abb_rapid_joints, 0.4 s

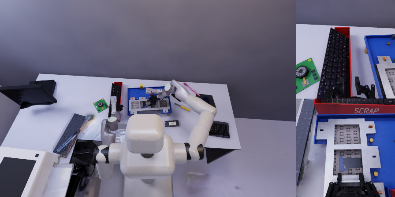R joints 76 31 -94 -71 43 16 52, 479 -27 103, -2 64 -77, 100 3 0, 38. L joints 13 9 2 -129 -19 57 17, 449 231 131, 85 2 -53, 3 -100 0, 25. Camera -182 1 1288, 51 -1 -86, -3 -100 0
T_ROB_R: MoveAbsJ [76.1,31.0,-93.8,-70.5,43.5,16.3,52.3], vmax, fine, tool0;
T_ROB_R: g_MoveTo 37.9;
T_ROB_L: MoveAbsJ [12.6,8.7,1.6,-129.4,-19.1,57.5,16.8], vmax, fine, tool0;
T_ROB_L: g_MoveTo 25.1;

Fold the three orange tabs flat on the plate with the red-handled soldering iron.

T_ROB_R: MoveAbsJ [75.2,30.5,-94.1,-69.6,43.2,15.4,51.9], vmax, fine, tool0;
T_ROB_R: g_MoveTo 51.1;
T_ROB_L: g_MoveTo 26.0;
